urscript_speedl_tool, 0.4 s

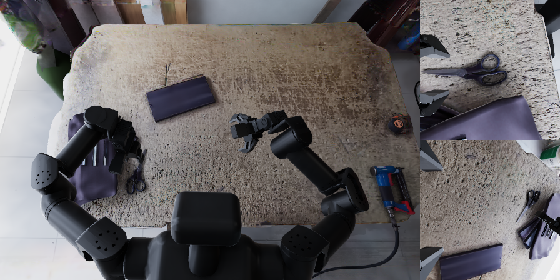R 97 1009 423, -55 83 8, -29 -28 91, 106. L -319 1129 367, -3 99 -14, -98 0 18, 51. Camera 1244, 0 93 37, 100 0 0

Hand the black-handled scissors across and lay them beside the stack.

halt
